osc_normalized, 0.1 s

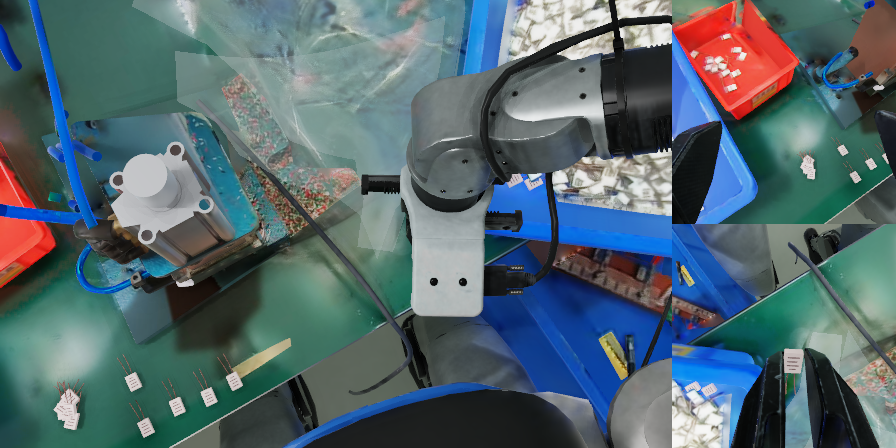R 172 -94 109, -23 9 -97, 36 93 0, 9. L 161 285 205, 75 -30 -59, -34 -94 4, 82. Camera 103 12 747, 17 -6 -98, -34 -94 0

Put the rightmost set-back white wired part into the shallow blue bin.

[0.017, -0.062, 0.010, 0.009, 0.022, -0.098, 1.00, 0.000, 0.000, 0.000, 0.000, 0.000, 0.000, -1.00]
